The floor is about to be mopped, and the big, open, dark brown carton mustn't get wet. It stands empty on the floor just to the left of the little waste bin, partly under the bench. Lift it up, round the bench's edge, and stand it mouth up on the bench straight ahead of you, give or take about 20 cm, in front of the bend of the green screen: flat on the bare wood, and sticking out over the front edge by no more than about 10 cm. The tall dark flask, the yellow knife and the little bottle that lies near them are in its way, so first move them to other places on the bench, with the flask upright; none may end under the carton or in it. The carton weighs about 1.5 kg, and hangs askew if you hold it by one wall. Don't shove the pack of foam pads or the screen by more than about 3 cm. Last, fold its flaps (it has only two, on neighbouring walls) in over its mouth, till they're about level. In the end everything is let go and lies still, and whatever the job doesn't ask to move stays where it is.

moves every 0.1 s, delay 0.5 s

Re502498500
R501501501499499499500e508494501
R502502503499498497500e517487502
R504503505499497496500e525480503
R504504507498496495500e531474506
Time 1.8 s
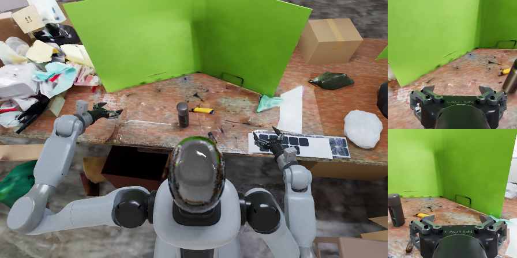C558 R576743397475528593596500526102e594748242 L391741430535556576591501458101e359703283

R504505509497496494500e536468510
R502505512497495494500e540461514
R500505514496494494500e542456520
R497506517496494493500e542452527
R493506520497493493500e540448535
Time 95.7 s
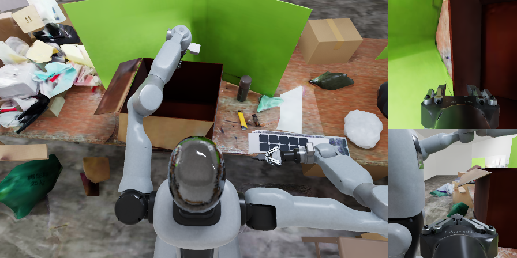C558 R557739355402521504504500600000e632670281 L470729491487590542484540410051e447665375

L503475476496501499500
L503463474497500499500e491466486
L504468473496501500500e496470486
L503490480495501501500
L504507488496501500500
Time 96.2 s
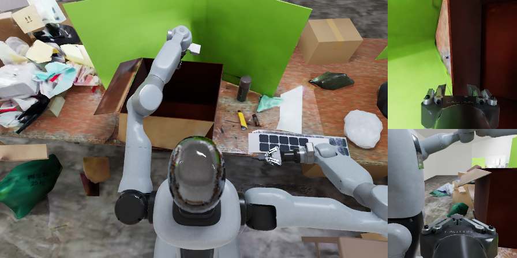C558 R557739355402521504504500600000e632670281 L469728490487590541484539409051e446663374

L504517491495501500500
L505515491495501499500
L505513492496500499500
L505513491496500500500
L505513491496501500500
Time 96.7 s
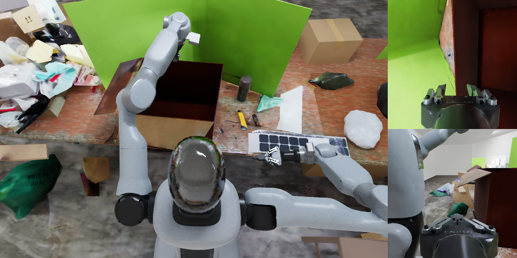C558 R557739355402521504504500600000e632670281 L469710483487590542484540410051e443651369

L505513492496501500500
L504513492496501499500
L504512492496501499500
L504513492496500500500
L506513492496500500500
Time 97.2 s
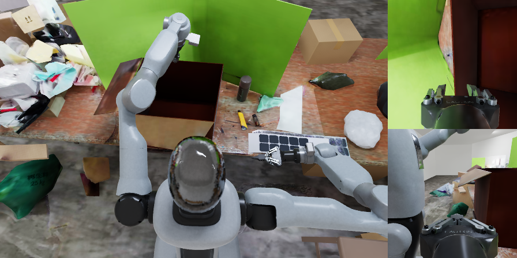C558 R557739355402521504504500600000e632670281 L469710483487590542484540410051e443652369

L506513491496501500500
L504513491496501499500
L504513492496501499500
L504512492496500499500
L505512492496500500500
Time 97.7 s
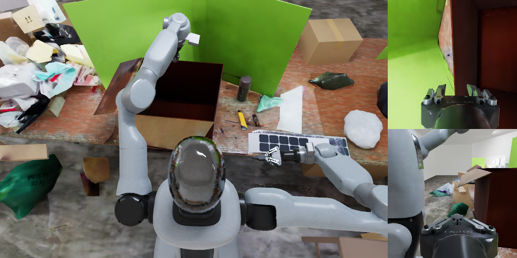C558 R557739355402521504504500600000e632670281 L469710483487590542484540410051e443651369

L506513492496501500500
L506514491496501500500
L505514491496501500500
L504513492496501499500
L503512492496500499500
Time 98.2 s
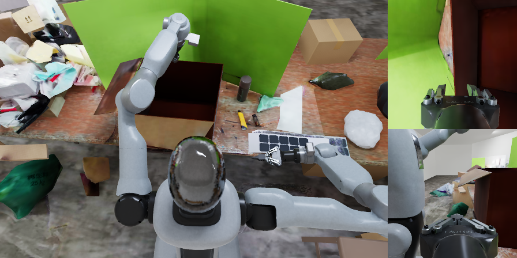C558 R557739355402521504504500600000e632670281 L468710483487590542484540410051e443651369

L504512492496500499500
L505512492496501500500
L505512492496501500500
L505513491496501500500
L505513491496500500500
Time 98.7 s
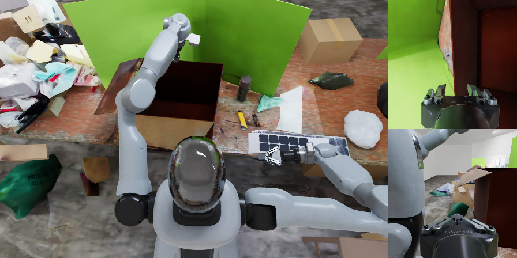C558 R557739355402521504504500600000e632670281 L468710483487590542484540410051e443651369

L504513492496500499500
L504512492496501499500
L505512492496501500500
L505513492496501500500
L505513492496501500500
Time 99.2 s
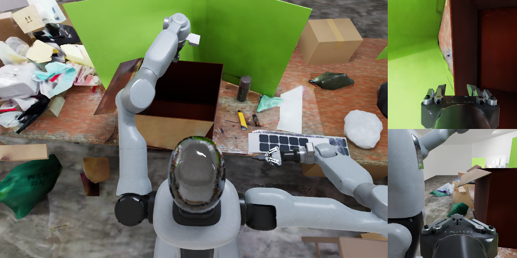C558 R557739355402521504504500600000e632670281 L469710483487590542484540410051e443651369

L504513492496500500500
L504513492496500499500
L505513492495501499500
L505513491495501500500
L505513492496500500500
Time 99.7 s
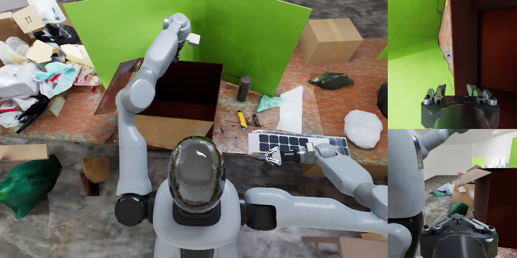C558 R557739355402521504504500600000e632670281 L469710483487590542484540410051e443651369

L505513492496500500500
L505513492496501500500
L505513491496501499500
L505514491496501499500
L504513492496500500500
L505512492496501500500
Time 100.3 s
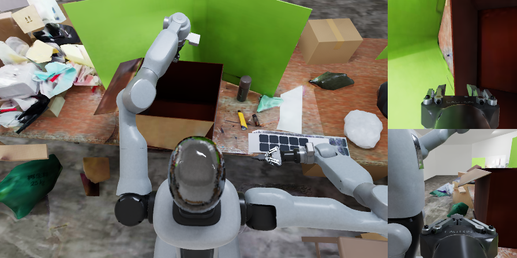C558 R557739355402521504504500600000e632670281 L468710483487590542484540410051e443652369

L505513492496501500500
L504513492496500499500
L504513492496500499500
R489499503 L494513487497499496500
R477499505 L484512482497498492500
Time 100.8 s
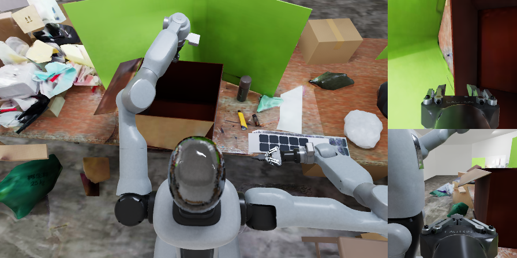C558 R557739355402521504504500600000e632670281 L469710483487590542484540410051e443651369

R470499505500498501500 L476511479497498490495
R470499505 L480513478497498490495
R470498506 L483515476497499490494
R471498505 L483514477497499490500
R471498505501499502500 L482513478497498490495
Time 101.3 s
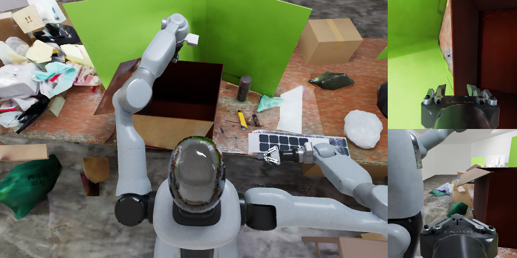C558 R553740356402521505505500600000e632672281 L464710482491590543489542410051e435650367

R471498505 L482512478497498490500e465498481
R471498505 L482511478498499490494e467498480
R471498505 L480512479498499490500
R470498505 L481514478497498490495
R470497505 L482512479497498490500
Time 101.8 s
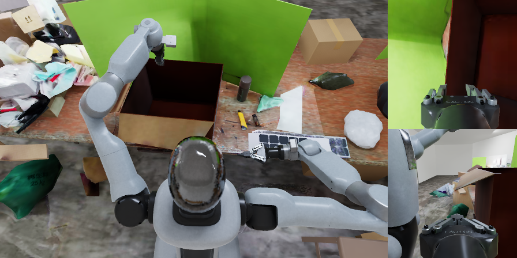C558 R538740359402520503503500600000e634679284 L450709476504589546501546411044e412647358

R471497505500499502500 L484509479498499489495
R471498506 L483510479498499489500
R472498506 L483510479498499490495e476506478
R472497506 L484509480498499490500e479505478
R471498506 L481510480498499490495
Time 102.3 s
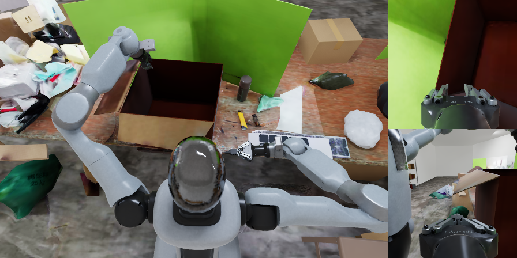C558 R523740362402520503503500600000e635689288 L437709469516585549514547413037e394648347

R471497506 L481511480498498489500
R471497506 L482509481498498489495
R472497506e491536514 L484508481498499490500
R471498506e489537515 L483508481499499490495
R471498506 L484507481499499489500
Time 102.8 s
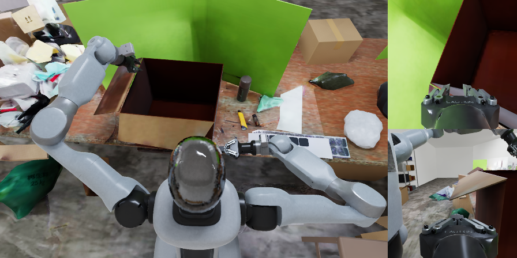C558 R509740366402518503503501600000e634703294 L423708463528580553527547416030e381653335

R472498506 L483508481499499489495e486513480
R472498505 L483507482499500489500e488511481
R476491501502499500500 L482508482498499490495
R480484497 L481508482498498490500
R489473493503500498500 L485505484499499490494
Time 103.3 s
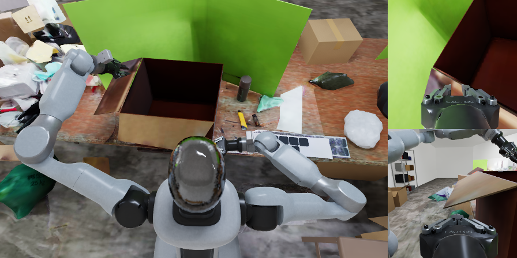C558 R494740369402518503503501600000e630719302 L410708456538572558540544420024e370661324

R495466490505499497500 L487506485499500491500
R498468490505499497500 L492506487499501493500
R498468496504500497500 L492505488499500492500
R499465500505499496500 L490504487499500491500
R500466501506499497500 L490505487499500493500
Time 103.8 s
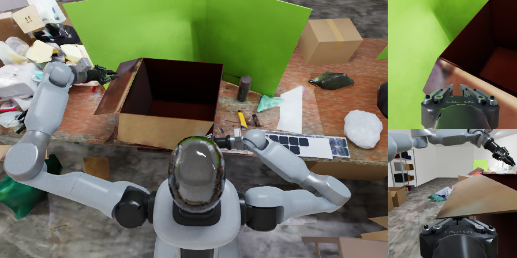C558 R484734369402520503503499600000e626726309 L397708450546563562551538423017e364669314

R500468507505499498500 L491504488499500493495
R501468513505499497500 L491503487499501492495
R502469515505500497500 L491504488499500493500
R503471518505500497500 L490504488499500492500
R503471522505500496500e496481526 L490503487500500491500
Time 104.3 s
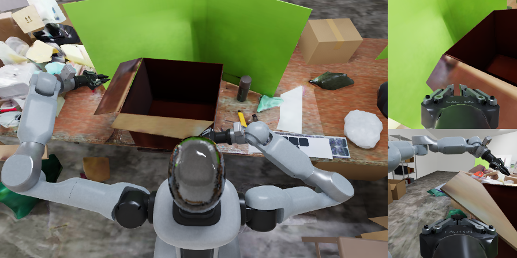C558 R483718367403526504501491600000e626722314 L388708446551556566559533426015e361675307

R503476521504500497500e498477520 L490505489500500493500
R503482522504500497500 L491506487499500493500
R503485525504500497500 L489506486499500491500
R504486528504500497500 L486510485500500490500
R505489529504500497500e496478517 L488513485500500491500
